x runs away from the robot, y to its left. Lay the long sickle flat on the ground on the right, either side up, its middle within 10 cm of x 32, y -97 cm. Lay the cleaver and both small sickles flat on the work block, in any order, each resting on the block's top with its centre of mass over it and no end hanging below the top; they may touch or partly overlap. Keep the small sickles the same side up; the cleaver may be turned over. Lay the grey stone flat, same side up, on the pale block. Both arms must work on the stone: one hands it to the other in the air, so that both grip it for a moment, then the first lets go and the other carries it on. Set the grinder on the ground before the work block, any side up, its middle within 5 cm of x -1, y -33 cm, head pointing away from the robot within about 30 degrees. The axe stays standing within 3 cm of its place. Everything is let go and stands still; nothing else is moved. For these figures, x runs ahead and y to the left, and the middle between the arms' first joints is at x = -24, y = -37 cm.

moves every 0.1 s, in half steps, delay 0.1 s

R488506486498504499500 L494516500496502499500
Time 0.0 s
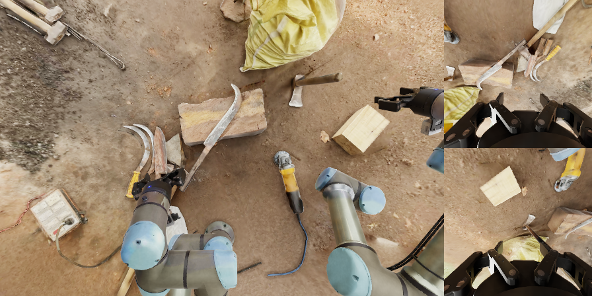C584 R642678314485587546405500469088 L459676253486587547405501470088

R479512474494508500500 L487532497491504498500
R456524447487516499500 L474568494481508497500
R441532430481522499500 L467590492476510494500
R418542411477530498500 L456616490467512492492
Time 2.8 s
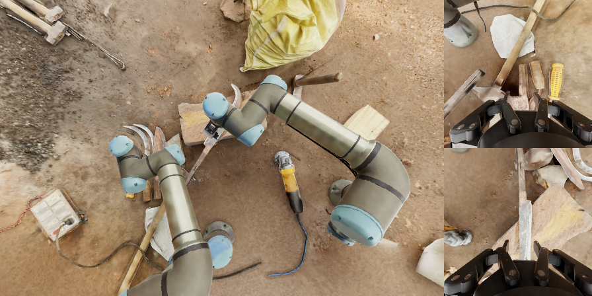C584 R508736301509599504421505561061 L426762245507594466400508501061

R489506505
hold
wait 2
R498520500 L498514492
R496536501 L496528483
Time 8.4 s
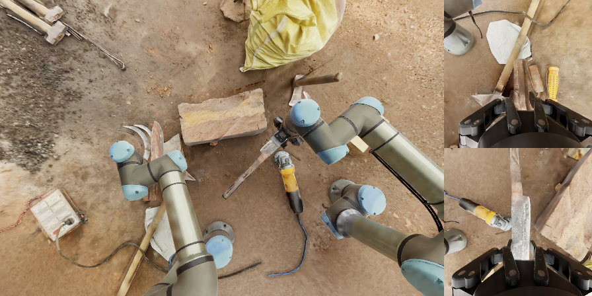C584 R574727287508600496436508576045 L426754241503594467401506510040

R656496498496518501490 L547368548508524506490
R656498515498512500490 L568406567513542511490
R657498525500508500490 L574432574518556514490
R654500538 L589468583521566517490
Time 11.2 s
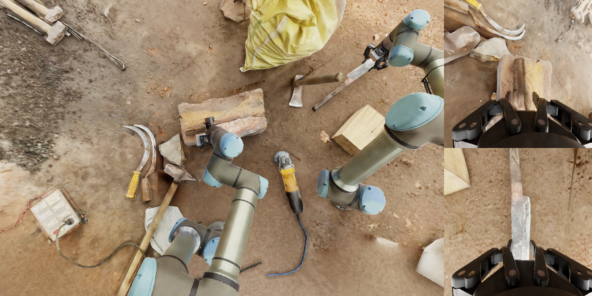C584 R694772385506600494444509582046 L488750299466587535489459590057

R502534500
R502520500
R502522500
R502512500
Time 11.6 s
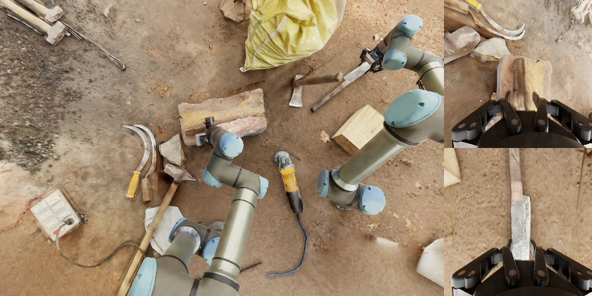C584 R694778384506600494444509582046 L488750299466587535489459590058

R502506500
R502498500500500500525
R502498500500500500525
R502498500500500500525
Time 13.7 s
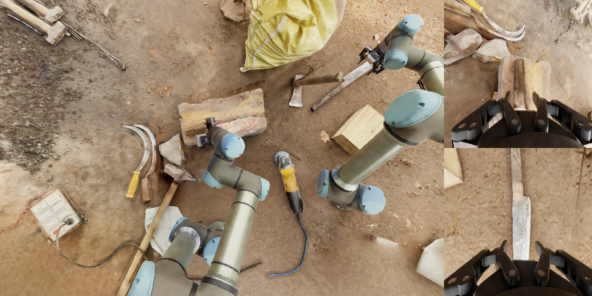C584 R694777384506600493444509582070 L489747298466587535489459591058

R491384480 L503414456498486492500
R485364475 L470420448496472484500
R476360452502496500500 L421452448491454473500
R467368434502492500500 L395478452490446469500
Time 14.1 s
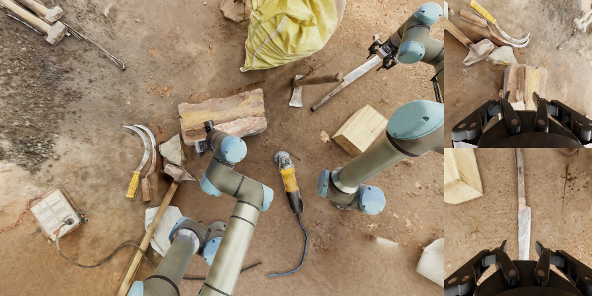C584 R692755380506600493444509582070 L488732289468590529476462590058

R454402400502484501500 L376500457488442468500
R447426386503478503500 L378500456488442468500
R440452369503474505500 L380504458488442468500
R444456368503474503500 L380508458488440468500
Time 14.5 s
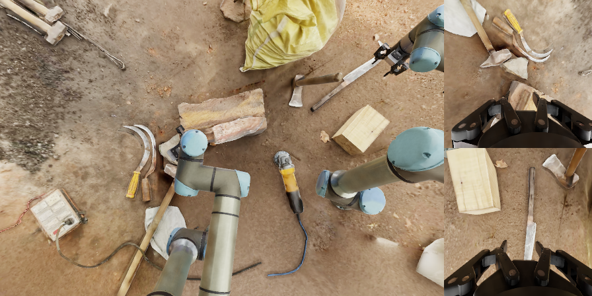C584 R684738362505600495436508576070 L467730281480597513440477577058

R444460366503476503500 L385520459487438466500
R444460368503476503500 L389530460487436466500
R442462366503476505500 L390554457494442477500
R442462366503474503500 L388570456498450490500
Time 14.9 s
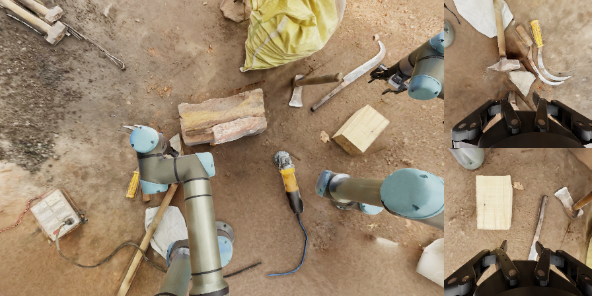C584 R674731338503600497424505565070 L446735274498600501412498548058

R436466370503474503500 L396594456500456500500
R431468371503474503500 L407608459500456500500
R418476378503472503500 L423610464500460500500
R409482383503470503500 L432602467500464500500
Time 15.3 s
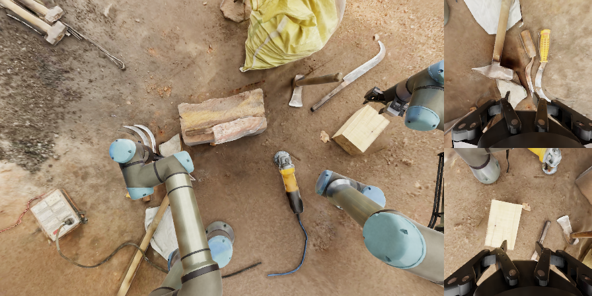C584 R662725314501600499415502552070 L427751266500600500402500521058

R396494396502468501500 L451574477500474500500
R389500402500466502500 L467552482500482500500
R380508415500466500500 L485522491500492500500
R375514422500466500500 L495510495
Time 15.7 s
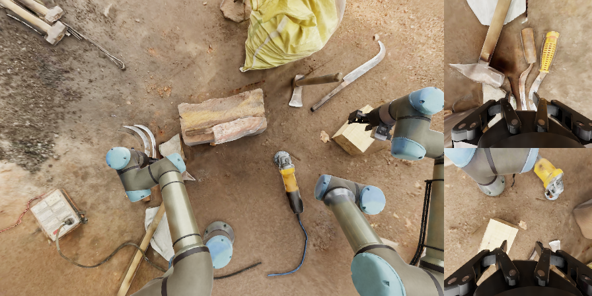C584 R643724295500600500406500533070 L419764262500600500400500506058

R374522424500466500500
R379526421500466500500
R389532410496466501500
R394536405494468500500
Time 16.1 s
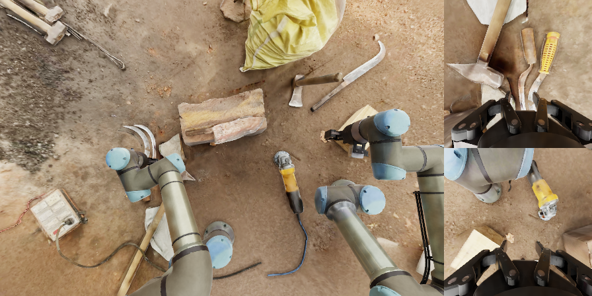C584 R621728281500600499401500512070 L418765262500600500400500505058

R406540396487468499508
R412542388485470498508
R423546381483470498512
R426546378483470498505
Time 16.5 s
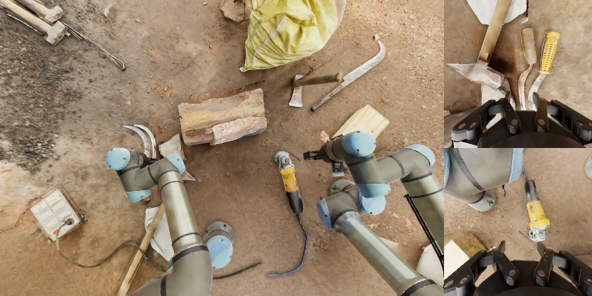C584 R604735262502600492400501492078 L419765262500600500400500505058

R437544388484472500508
R444540399485476500500
R461528427489482499505
R471520450493488498500
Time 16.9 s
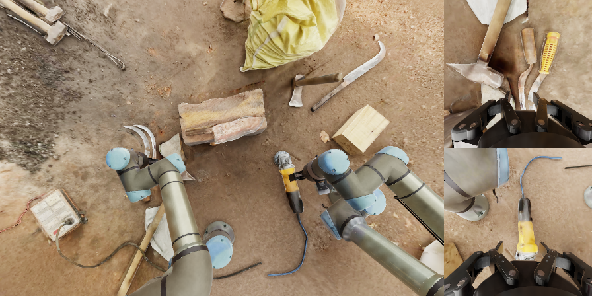C584 R593743242505598482403500476086 L419765262500600500400500505058

R486508479498494500500
R494504491
hold
hold
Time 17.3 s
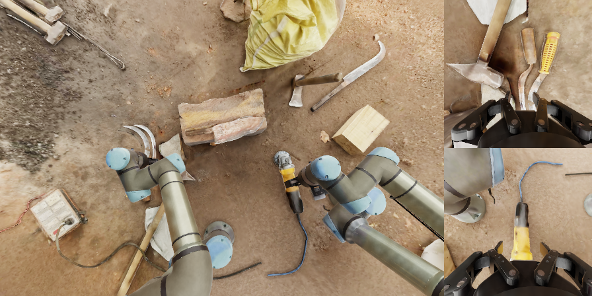C584 R590744238506598481404500472088 L419765262500600500400500505058

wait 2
R496520499 L498520500
R493540498 L496540501
R489574497 L494572500500500500485
R487592497 L492586500500500500485
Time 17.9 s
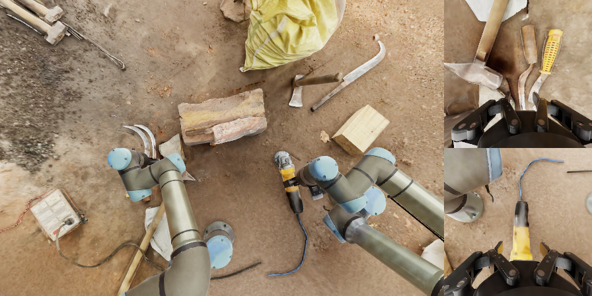C584 R589748238505598481404500472088 L418768262500600500400500505058

R491598496 L494582500500500498485
R495588497 L496566501
R500572498 L500544500
R500566498 L500534500
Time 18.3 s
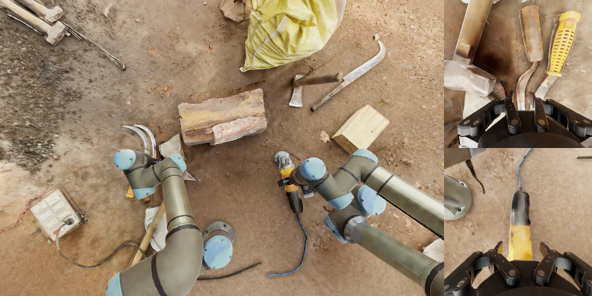C584 R588764237505598481404500472088 L417782262500600500400500504043

R500548498 L500516500
R500536498 L500506500
R500516500
R500508500
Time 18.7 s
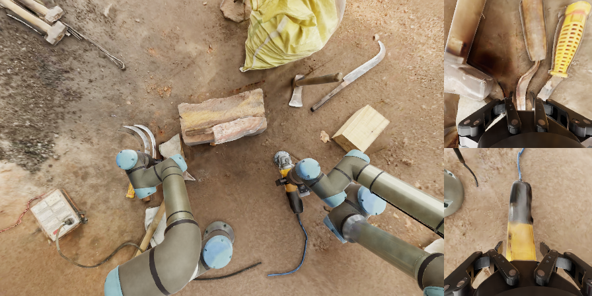C584 R588773237505598481404500472088 L417786262501600500400501504043

R500500500500500498460 L500500500500502500460
R500500500500500498460 L500500500500502500460
R500498500500500500460 L500500500500500500460
R498500499500500502460 L499498496499500502473
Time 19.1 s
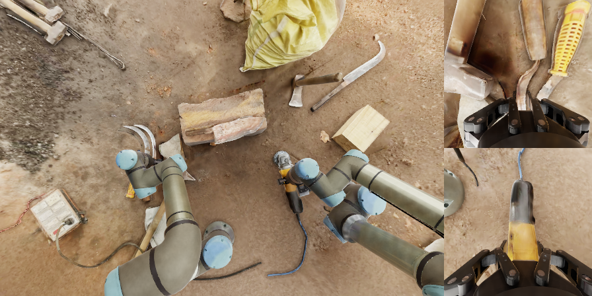C584 R588774237506598481404501472071 L417786262501600501400501505026

R498498500500500502460 L501496498499500502476
R498498500500500502460 L500498498498500500476
L502496500500500500476
hold
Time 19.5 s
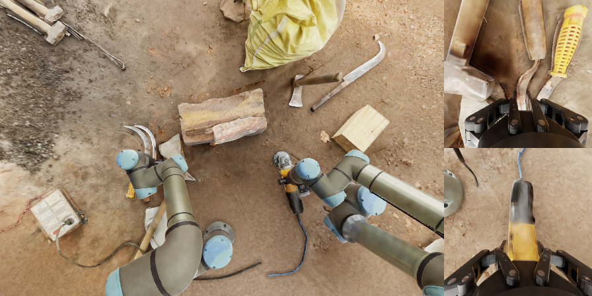C584 R588774237506598481404500472071 L418785262500600500400500505024

hold
L500496502
L500496502
hold
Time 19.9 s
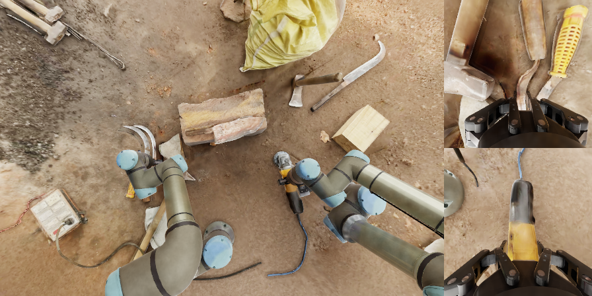C584 R588774237506598481404500472071 L418785262500600500400500505024

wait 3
R498496500 L500482502
R498494500 L500464502
R500492500 L501440504
R500494500 L501432504500502500490
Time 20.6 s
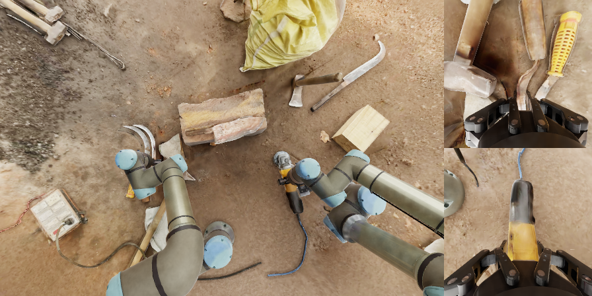C584 R588773237506598481404500472071 L418781262500600500400500505024

R500482500 L504402507500508500490
R500470500 L509382510500512500490
R492452502 L512356514500514500490
R483446506 L514352513500514500490
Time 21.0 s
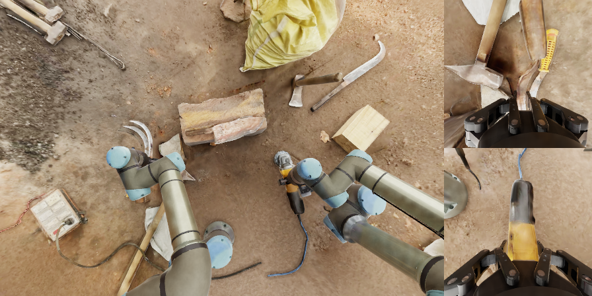C584 R588770237506598481404500472071 L419763263500600500400500510024

R451458520498498499490 L531352525502516500490
R427478529 L549360533502518500490
R404494538496498499490 L581394550502532500490
R401498539496498499490 L595424557500548502490
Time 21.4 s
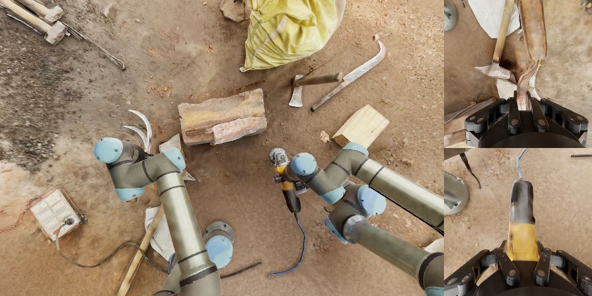C584 R579763241507598480404500471071 L425737268500600500402500521024

R399502542 L613466565500554502490
R399504540496498499490 L618482567500552502490
R410514535496498499490 L622498568500548500490
R421522530 L624500568500548500490
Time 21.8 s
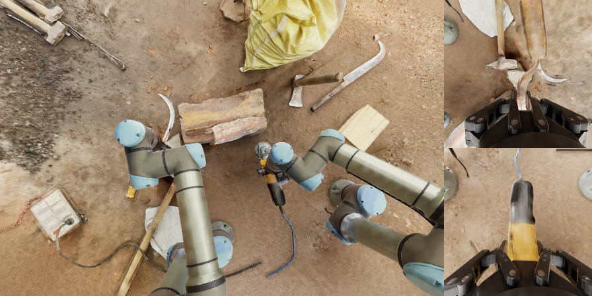C584 R563763248507597478405500470071 L443730278499600501412499547024

R454544516 L623502570500548500490
R477556508 L625502570500548500490
R498550499 L623502570500548500490
R498534499 L625502570500548500490
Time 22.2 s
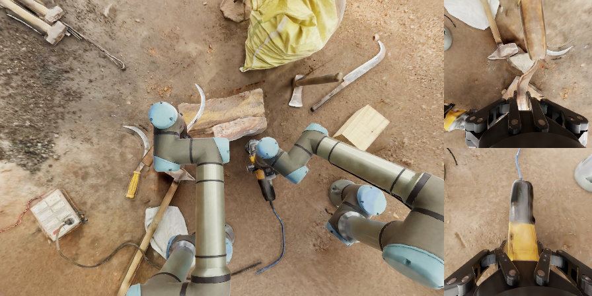C584 R553770252508597477405500469071 L468730292500600501433499574024

R500520498 L625502570500548500490
R501518496 L625502570500548500490
R501514496 L620508567500550502490
R501512496 L617514565500552502490
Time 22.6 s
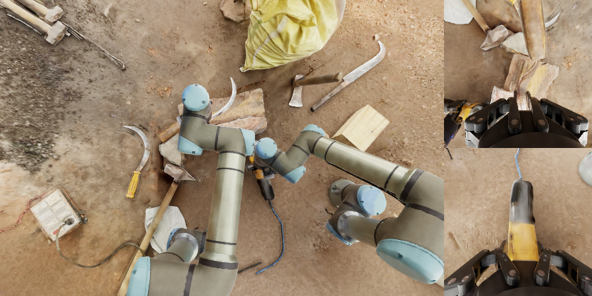C584 R552774253508597477405500469071 L491730304500600501458499591024

R500508498 L591542551500538500490
R501506498 L568564541500522500490
R500502498 L532586519500506500490
L516590508
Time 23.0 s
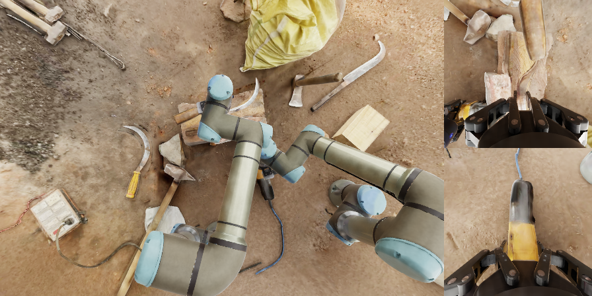C584 R552775253508597477405500469071 L506736313500600501478499597024

L500570498
L500548500
L500528500
L500528500
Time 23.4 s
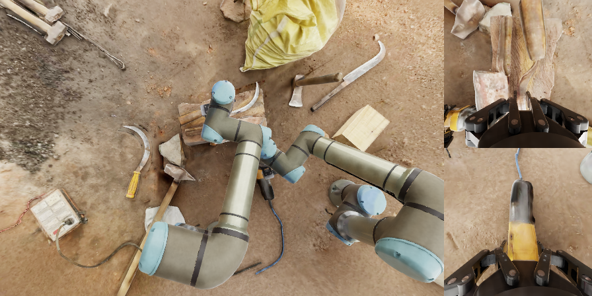C584 R552775252508597477405500469071 L508749314499600502479498598024

L500516500
L500510500
R500500498498500500517 L500504500500500500514
R500500500498500500517 L500502500500500500509
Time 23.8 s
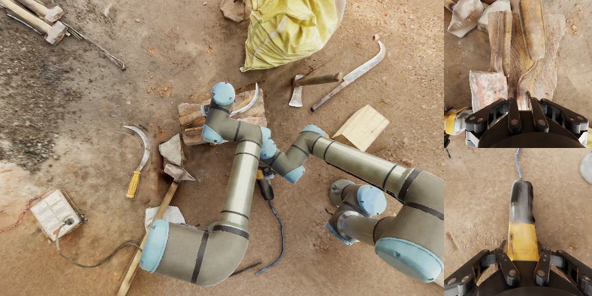C584 R552775252508597477405500469071 L508751314499600502479498598024

R500500500500500500517 L500502500500500500509
R502502501500500500512
hold
hold
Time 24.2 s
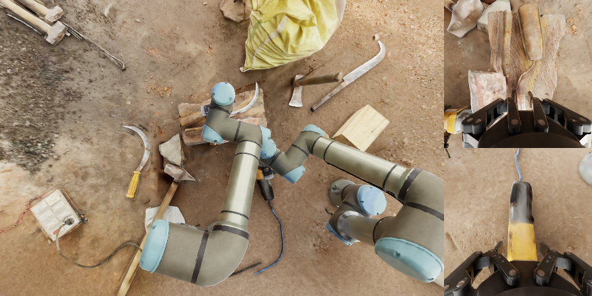C584 R552775252507597476405500469088 L508751314499600502479498598033

hold
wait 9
L500482500
L500462500
L500428500
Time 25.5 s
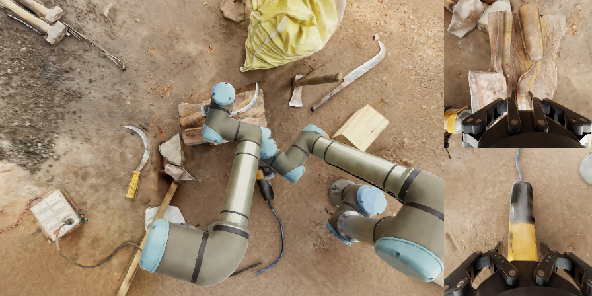C584 R552776252507597476405500469088 L508750313499600501479498598033

L500410500
L473398484500494500500
L445400468500488500500
R500480500 L402434446500478498500
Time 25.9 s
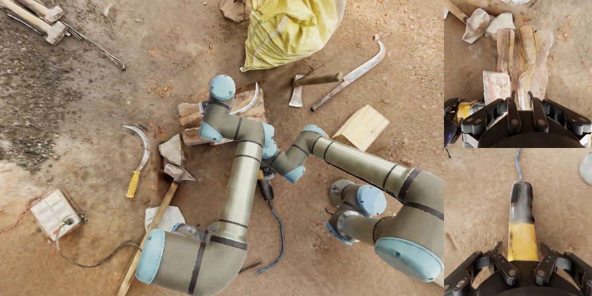C584 R552776252507597476405500469088 L505735312499600501477499597033

R500462500 L383468436501472498500
R498420500 L369494428500468500500
R498394500 L369494428500468500500
R503362505 L367496428500468500500
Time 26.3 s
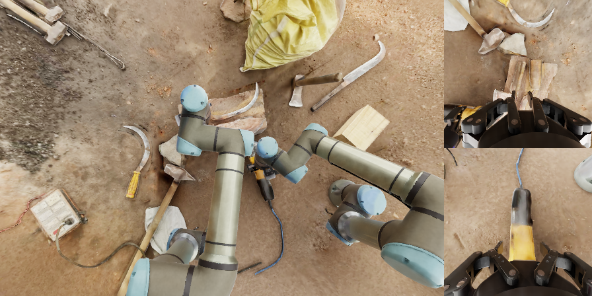C584 R553767252508597476405500469088 L484729300500600501461499592033

R511354510 L366496426500468500500
R519366518503470505500 L369496428500468500500
R522386521505442511500 L369496428500470500500
R529400526508422516493 L369504428500468500500
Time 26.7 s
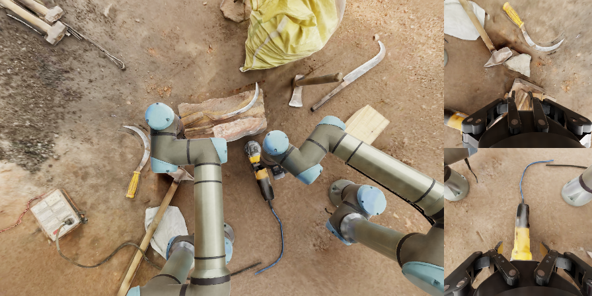C584 R555743254508597477408498460088 L460729287500600500443499582033

R534400531506424517493 L369510428500468500500
R539402532506424517491 L371528429500468500500
R537402534506424517500 L374540433500470500500
R537402532508424516494 L381564437500474498511
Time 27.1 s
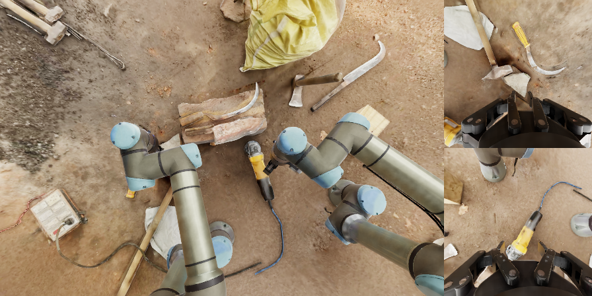C584 R560727259508598484434493425081 L439731276500600500429499571033

R537402534508424516500 L386578440500476498511
R537404532506424515494 L396596446500478500519
R537404532506424517500 L401604449500478500509
R537402532506424517494 L411600456498480500514
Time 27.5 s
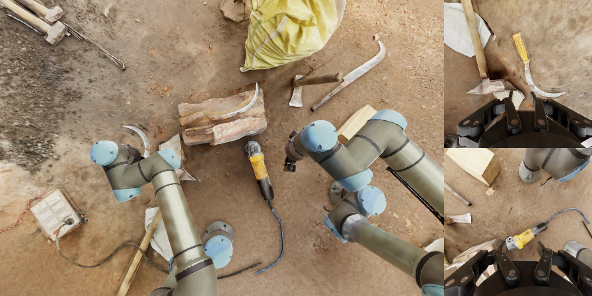C584 R568707266503600492484492402074 L416747264500600500418500557048

R539402532506424517500 L419592458500482500506
R534410529506430515494 L443566471500488500508
R531420525505436513500 L459546477500492500500
R521442517504456509500 L484520492
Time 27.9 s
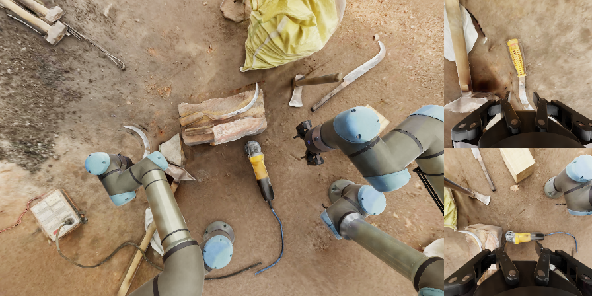C584 R575691271495600495530497405067 L403762257500600500412500548059

R516460513504470507500 L491506498
R505482505501486504500
R502490501500494502500
hold
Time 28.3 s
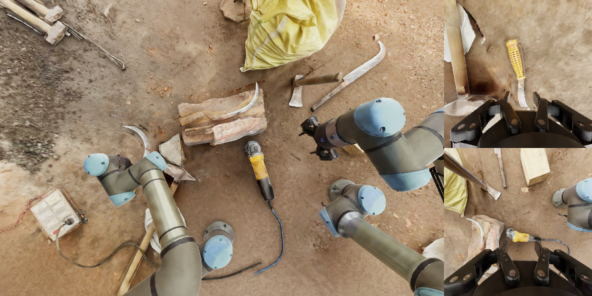C584 R577684274492600496547500412066 L402764256500600500412500547060

hold
hold
hold
L498520499
L495540497500496500500
